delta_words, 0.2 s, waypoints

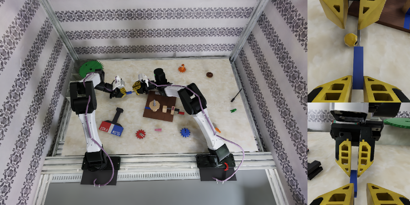R -131 879 613, -99 12 -11, -11 1 99, 13. L -194 910 595, 80 59 6, 12 -7 -99, 10. Camera 957, -1 87 50, 100 1 0

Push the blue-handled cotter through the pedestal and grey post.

R right 21 down 12 near 1 tipnear 1 ccw 1 tipright 1 close 1 L left 3 up 3 away 1 tipaway 1 close 10
